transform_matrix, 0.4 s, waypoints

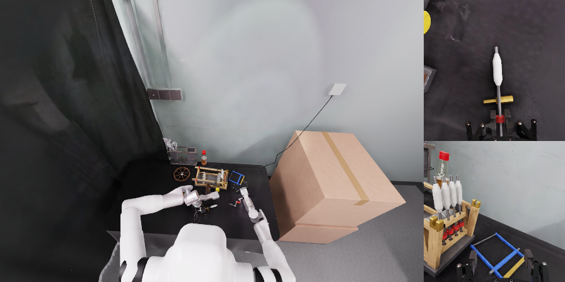R 587 -223 86, 94 31 -12, 33 -90 30, 71. L 405 27 20, 13 -29 -95, -92 -38 -1, 13. Camera -54 -29 1213, 69 3 -73, 7 -100 3
right matrix: 0.013 0.327 0.945 0.587 0.317 -0.898 0.306 -0.223 0.948 0.295 -0.115 0.086; gripper: 0.071
left matrix: 0.361 -0.924 0.127 0.405 -0.877 -0.383 -0.291 0.027 0.318 -0.006 -0.948 0.020; gripper: 0.013

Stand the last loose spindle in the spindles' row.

right matrix: 0.014 0.327 0.945 0.587 0.317 -0.898 0.306 -0.223 0.948 0.295 -0.116 0.086
left matrix: 0.361 -0.924 0.129 0.406 -0.876 -0.383 -0.293 0.027 0.320 -0.008 -0.947 0.052; gripper: 0.000
